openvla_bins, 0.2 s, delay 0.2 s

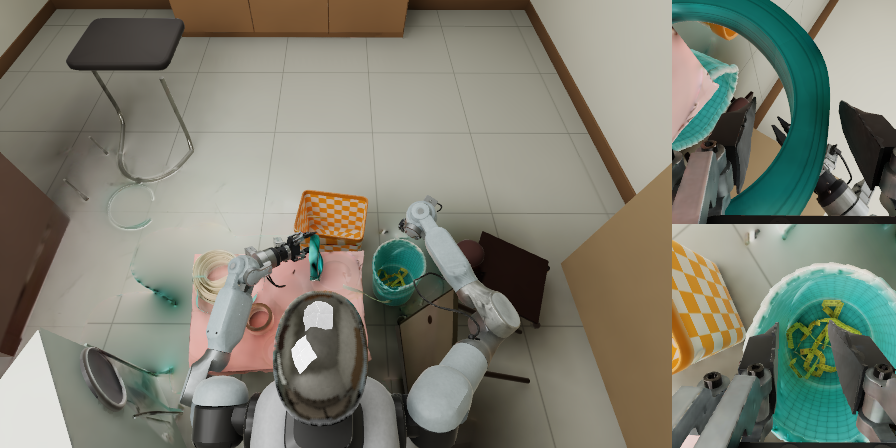R 275 36 1432, 4 20 98, 83 54 -14, 29. L -76 56 1356, 74 -30 60, 0 -89 -46, 50. Camera 1756, 0 -55 -84

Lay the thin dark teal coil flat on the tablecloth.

128 128 128 128 128 128 83 128 128 128 128 128 128 139
